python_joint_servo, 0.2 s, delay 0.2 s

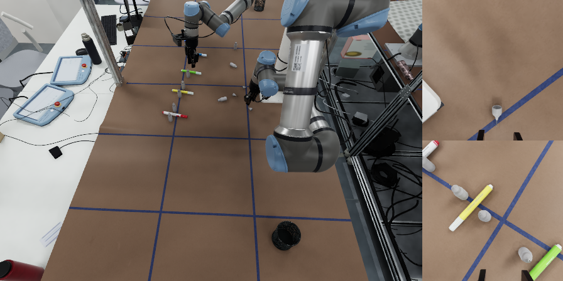R joints 38 -43 81 -79 116 34, 538 -56 119, 5 17 -98, 51 -85 -12, 47. L joints -6 -99 -120 -104 -89 -226, 199 185 66, 10 -12 -99, 67 74 -2, 40. Camera 383 1114 1006, 2 -57 -82, -100 -3 0
right.servo_j([0.665, -0.757, 1.414, -1.370, 2.031, 0.592])
right.gripper.move(0.047)
left.servo_j([-0.112, -1.735, -2.096, -1.807, -1.554, -3.951])
left.gripper.move(0.040)

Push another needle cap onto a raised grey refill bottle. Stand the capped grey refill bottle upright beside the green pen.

right.servo_j([0.678, -0.723, 1.395, -1.443, 2.072, 0.577])
left.servo_j([-0.105, -1.748, -2.097, -1.764, -1.560, -3.966])
